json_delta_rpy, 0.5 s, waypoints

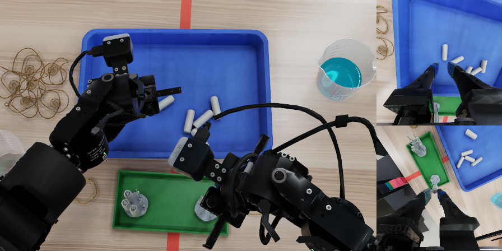R 212 -69 135, 13 28 -95, 91 -41 0, 12. L 380 72 49, 35 -3 -94, 20 -97 10, 19. Camera 53 -39 900, 32 2 -95, 7 -100 0

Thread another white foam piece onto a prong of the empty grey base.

{"right": {"position": {"x": -0.7, "y": 0.3, "z": -0.3}, "rotation": {"roll": 0.2, "pitch": 0.1, "yaw": -0.2}, "grip": 0.08}, "left": {"position": {"x": 2.9, "y": -2.6, "z": -11.7}, "rotation": {"roll": -0.4, "pitch": 0.1, "yaw": 0.0}, "grip": 0.20}}
